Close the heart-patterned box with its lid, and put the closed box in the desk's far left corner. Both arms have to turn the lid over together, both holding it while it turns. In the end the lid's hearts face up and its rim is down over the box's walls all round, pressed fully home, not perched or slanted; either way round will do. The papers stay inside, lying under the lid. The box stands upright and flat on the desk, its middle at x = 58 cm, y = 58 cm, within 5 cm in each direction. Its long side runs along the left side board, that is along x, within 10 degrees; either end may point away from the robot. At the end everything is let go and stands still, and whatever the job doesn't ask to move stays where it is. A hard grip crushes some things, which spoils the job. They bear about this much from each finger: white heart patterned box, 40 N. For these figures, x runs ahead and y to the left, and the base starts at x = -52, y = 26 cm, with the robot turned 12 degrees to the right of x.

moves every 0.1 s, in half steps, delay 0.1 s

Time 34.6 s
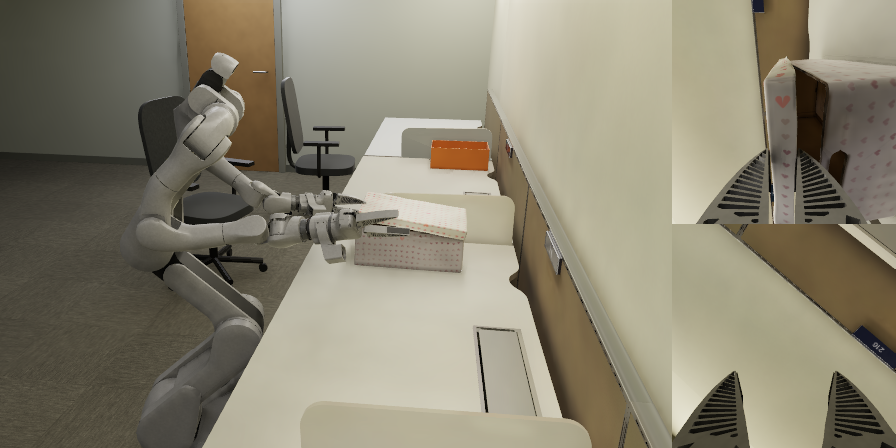C520 R545630616595482473532563571118e378640647 L527678792598512514488599504033e383617807 E500533

L478510503500500498490
L482516503
L490512501
L496506500
L498504498
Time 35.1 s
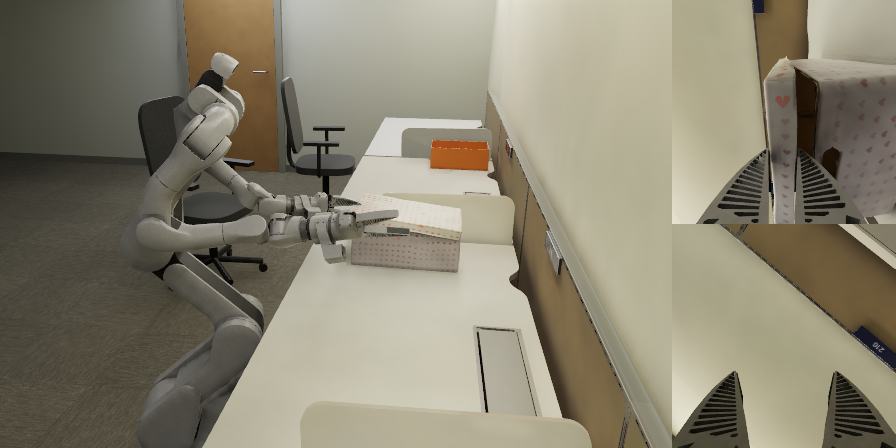C520 R545630616595482473532563571118e378640647 L523679793598510515489599504033e381617806 E500533

hold
hold
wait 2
L498500502500498498514
L496500502500498498514
L488498505500500500513
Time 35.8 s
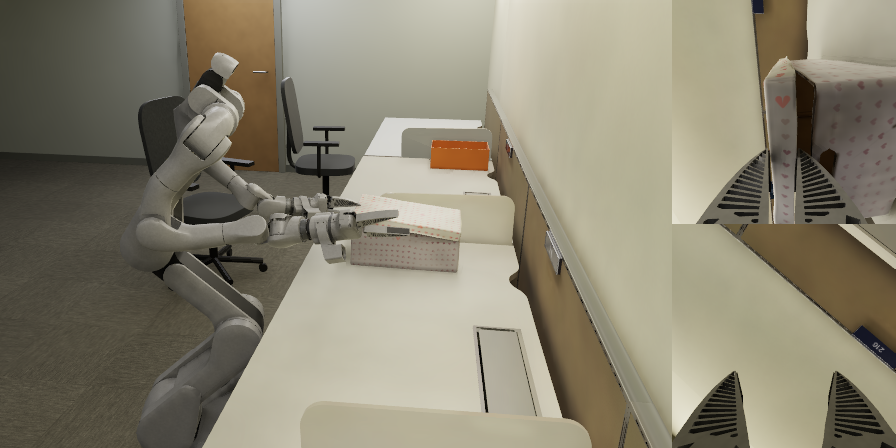C520 R545630616595482473532563571118e378640647 L522680792598510515489599503038e380617806 E500533

L480496507
L468498504
L462502502
L470510496498512502500
L481514491496524506500
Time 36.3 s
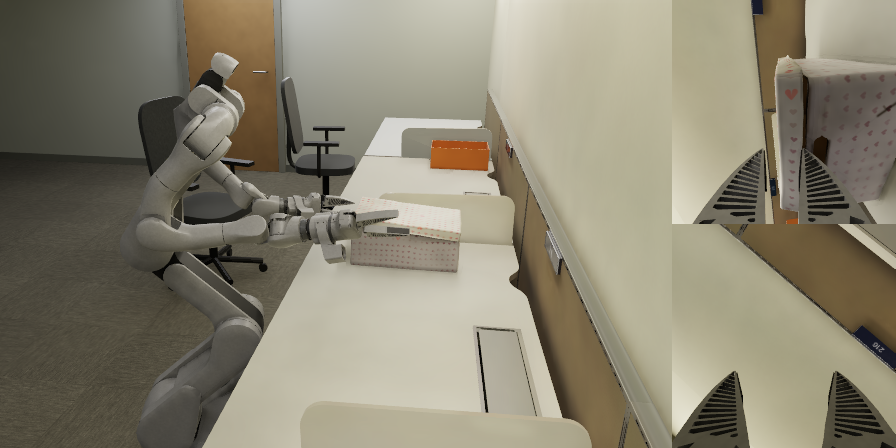C520 R545630616595482473532563571118e378640647 L516680794599510513489599504045e378613807 E500533

L485520487495532510500
L487522481493536510500
L489520481495534510500
L493516486495530510500
L495510490496516506500
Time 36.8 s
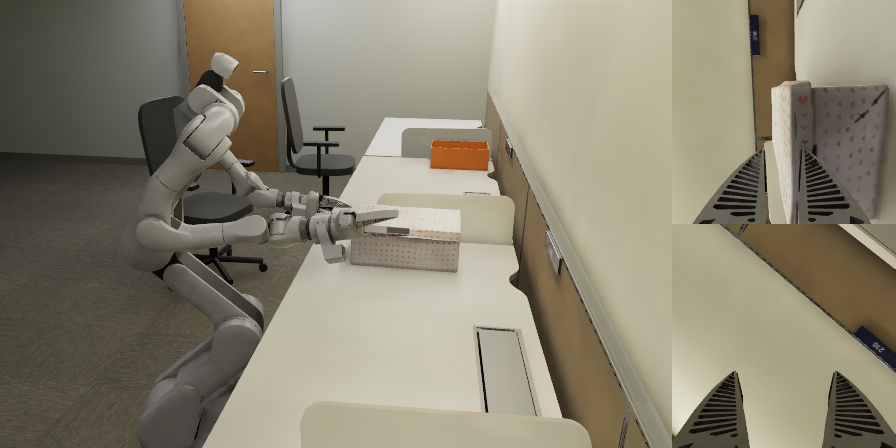C520 R545630616595482473532563571118e378640647 L514684791598517486483599504045e383600816 E500533

L496504496
hold
hold
hold
hold
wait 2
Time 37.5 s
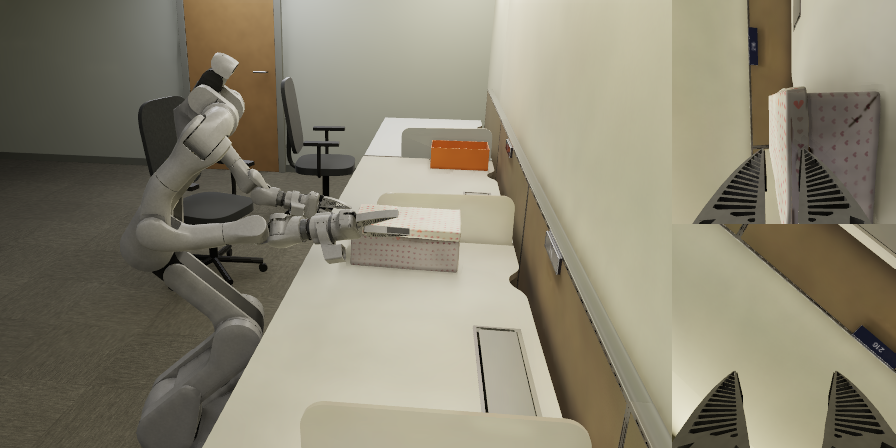C520 R545630616595482473532563571118e378640647 L513684791597519482482598503045e386597817 E500533

L511496489
L521494479500502500500
L535494484
L543496493
L556494498
L568494500
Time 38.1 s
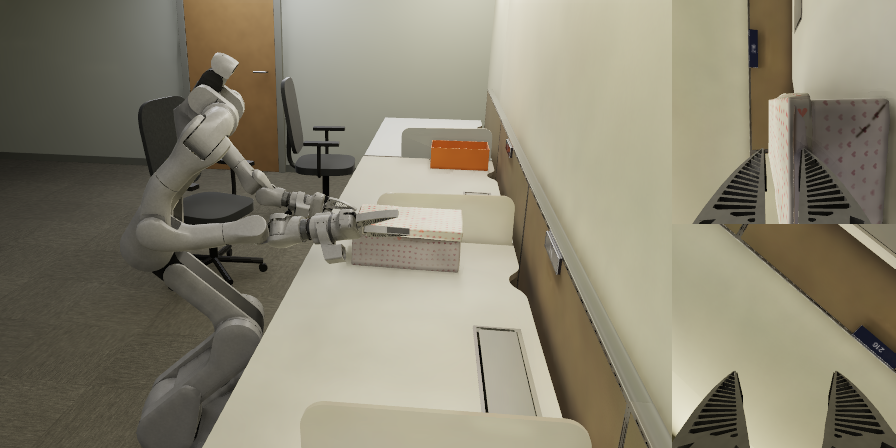C520 R545630616595482473532563571118e378640647 L519685787596519480481598503045e389599818 E500533

L580492505
L588490508
L594488510
L596486510
L596482506502498496500
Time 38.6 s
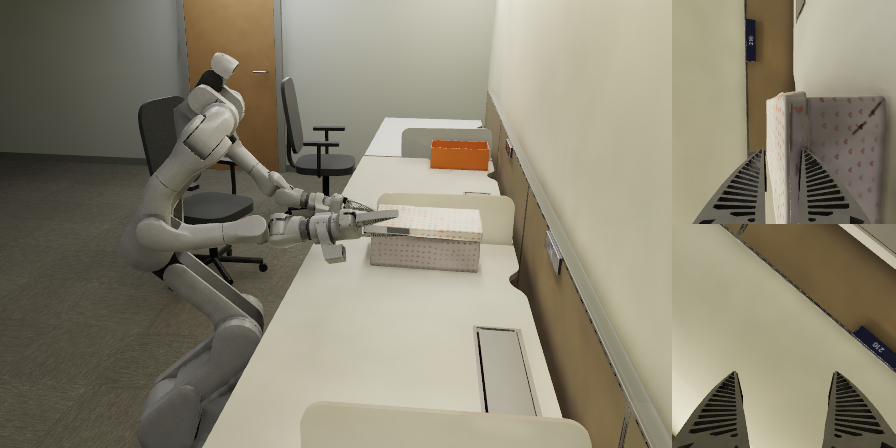C520 R545630616595482473532563571118e378640647 L538686787596520481480598503045e399606818 E500533

L594482504
L594482504
L594484502
L592484500
L590482500
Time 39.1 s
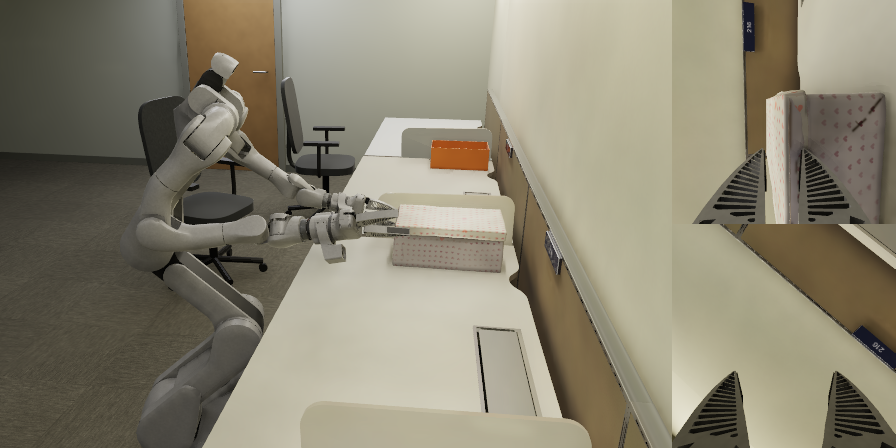C520 R545630616595482473532563571118e378640647 L559686787596520482480598503045e411615816 E500533

L580482501
L570484501500498496500
L554486500
L540490497
L522494497
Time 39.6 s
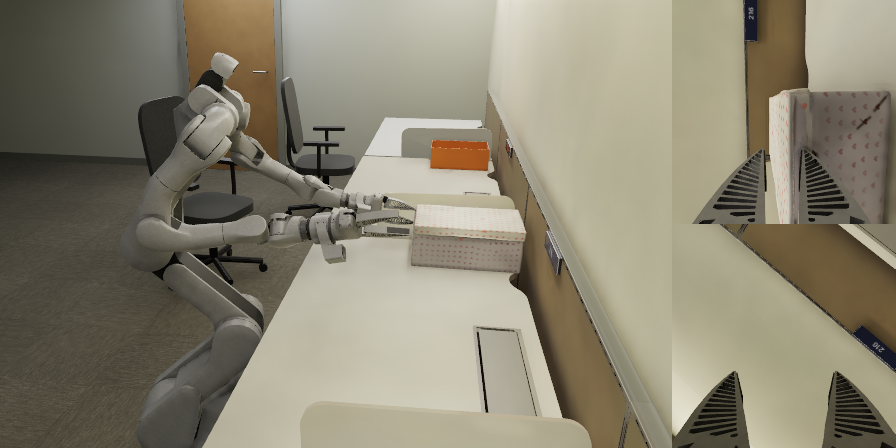C520 R545630616595482473532563571118e378640647 L574684787597518483482598503045e421621813 E500533

L510496499
L504498498
hold
L502500496
hold
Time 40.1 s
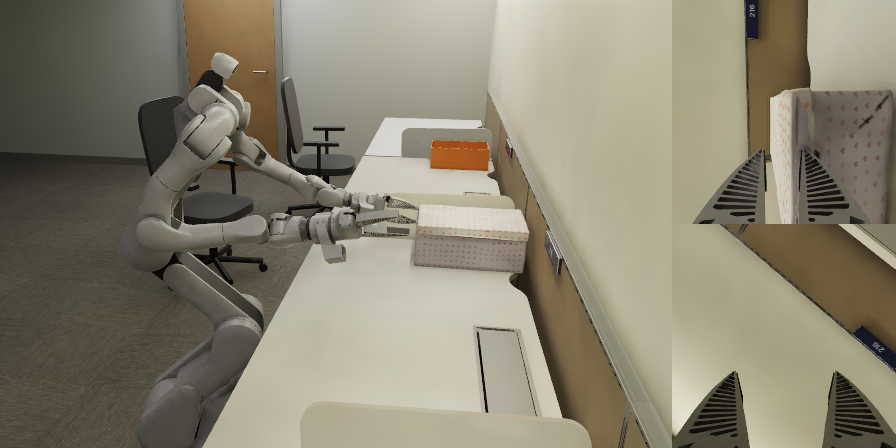C520 R545630617595482473532563571118e378640647 L576684787597518483482598503045e422621812 E500533

hold
hold
hold
L480500503
L457500507
L431496514500498500526
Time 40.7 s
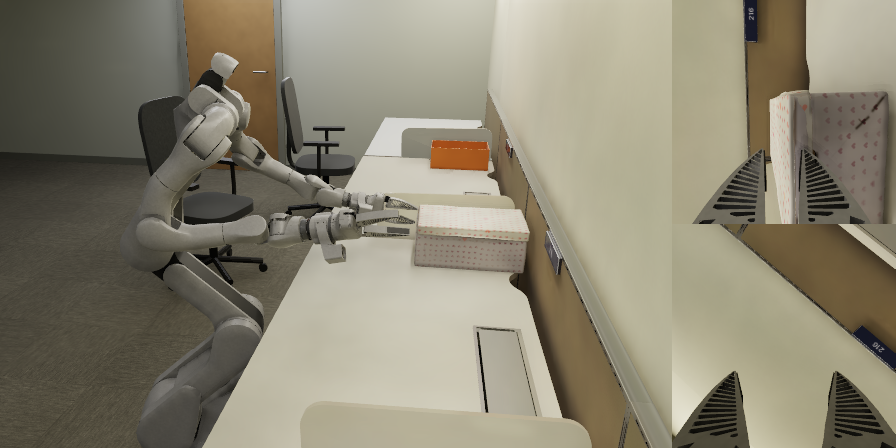C520 R545630616595482473532563571118e378640647 L575684787597518482482598503045e422621812 E500533

L413496518500498502526
L407490516500500502540
L407482514500500502535
L423484509500500504537
L438490504500500504523
